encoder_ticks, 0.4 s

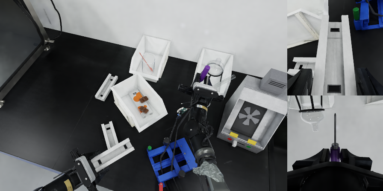R joints 23 143 -119 46 -29 -37, 665 -88 212, 100 6 6, -6 99 8, 18. L joints -15 70 -16 37 -19 -6, 281 177 109, 76 -40 -51, -61 -71 -36, 47. Camera 171 -8 790, 51 16 -84, 30 -95 1
2306,3680,691,2575,1716,1630,18,1878,2844,1860,2469,1826,1983,47

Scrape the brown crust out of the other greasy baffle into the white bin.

2298,3662,728,2758,1700,1384,0,1934,2976,1878,2628,1636,1861,4
